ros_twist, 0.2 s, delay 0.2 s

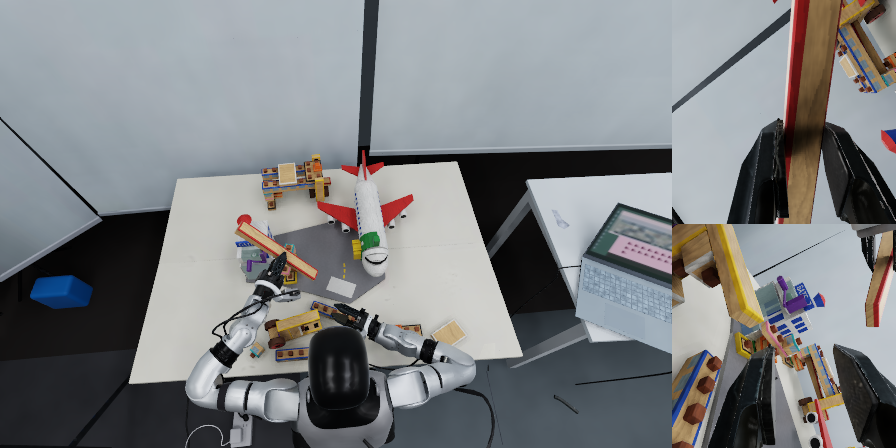R 235 0 152, 52 85 4, 35 -25 90, 36. L 354 134 294, 92 -39 -9, 15 54 -83, 22. Camera -83 6 1153, 52 -3 -85, -9 -100 -2

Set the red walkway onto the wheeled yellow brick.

right_twist: {linear: {x: -0.031, y: 0.031, z: -0.003}, angular: {x: -0.11, y: -0.47, z: 0.53}}
right_gripper: {position: 0.036}
left_twist: {linear: {x: 0.000, y: 0.000, z: 0.000}, angular: {x: 0.00, y: 0.00, z: 0.00}}
left_gripper: {position: 0.007}
